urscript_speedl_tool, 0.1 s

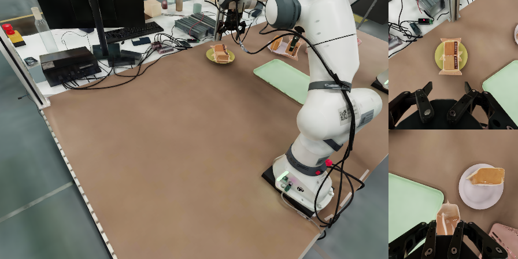R 670 662 1290, 2 100 3, 51 -3 86, 44. L 235 586 1181, -1 99 16, 100 -1 9, 88. Camera 766, 6 76 65, 100 -8 0

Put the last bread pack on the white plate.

speedl(in_tool([0.020, 0.080, 0.003, 0.00, 0.00, 0.00]), a=5) # right
rq_move(129) # right
speedl(in_tool([-0.001, 0.001, 0.004, 0.00, 0.00, 0.00]), a=5) # left
rq_move(0) # left
